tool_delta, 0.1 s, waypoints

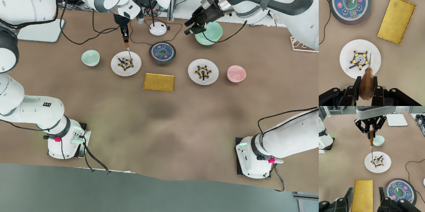R 138 626 672, -71 71 5, 7 0 100, 49. L -167 727 705, -3 100 0, 25 0 -97, 24. Camera 1044, 1 92 40, 100 -1 0

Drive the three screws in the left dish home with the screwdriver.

R500500500500500500499 L499498496496498411476
